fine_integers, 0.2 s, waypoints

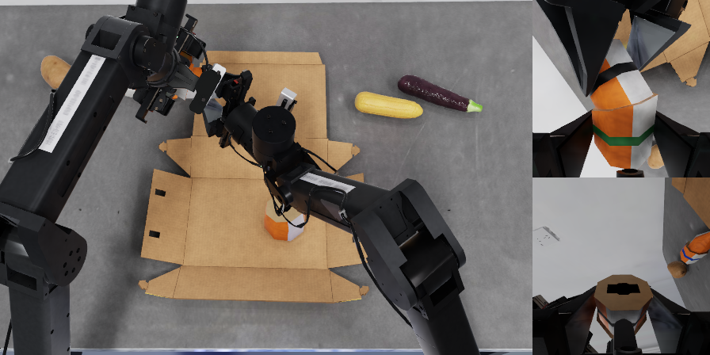R 508 105 175, 75 66 6, -18 29 -94, 50. L 509 145 188, 50 -7 -86, -74 49 -46, 57. Camera -15 -15 848, 46 2 -89, 2 -100 -1
50767,10461,17546,-12662,8577,-4062,4960,50904,14532,18803,-13310,23381,-4419,5686

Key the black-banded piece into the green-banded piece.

50762,10457,17524,-12673,8571,-4073,772,50898,14530,18774,-13347,23398,-4407,2161
